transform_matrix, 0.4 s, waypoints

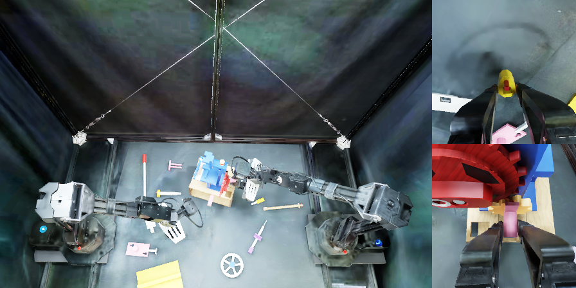R 188 -78 138, 21 70 -69, 97 -26 3, 15. L 27 161 31, 0 0 -100, -81 -58 0, 19. Camera -214 21 1231, 45 -3 -89, 0 -100 3
right matrix: 0.153 0.966 0.209 0.188 0.671 -0.257 0.696 -0.078 0.726 0.033 -0.687 0.138; gripper: 0.015
left matrix: 0.581 -0.814 0.004 0.027 -0.814 -0.581 0.000 0.161 0.002 -0.003 -1.000 0.031; gripper: 0.019

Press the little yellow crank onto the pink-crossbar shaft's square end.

right matrix: 0.152 0.966 0.209 0.188 0.671 -0.256 0.696 -0.078 0.726 0.034 -0.687 0.138; gripper: 0.000
left matrix: 0.811 -0.582 0.060 0.056 -0.584 -0.811 0.031 0.193 0.030 -0.060 -0.998 0.138; gripper: 0.006
